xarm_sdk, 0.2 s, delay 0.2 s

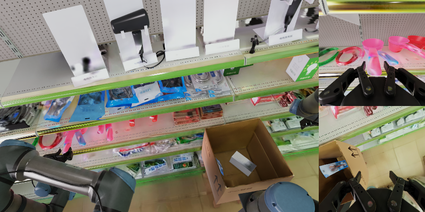R 376 -788 -129, 8 -3 -100, -34 -94 0, 87. L 536 683 -162, 91 -2 -41, -2 -100 0, 62. Camera -84 46 914, 62 0 -79, -13 -99 -10
right.set_servo_cartesian([375.9, -788.2, -129.1, 179.9, -4.8, -19.7])
right.set_gripper_position(847)
left.set_servo_cartesian([536.0, 683.5, -161.9, 179.9, -65.5, -1.2])
left.set_gripper_position(599)

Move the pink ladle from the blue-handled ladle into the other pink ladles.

right.set_servo_cartesian([375.8, -788.2, -129.2, 179.9, -4.8, -19.8])
right.set_gripper_position(848)
left.set_servo_cartesian([557.9, 683.1, -180.5, 180.1, -66.0, -1.3])
left.set_gripper_position(560)
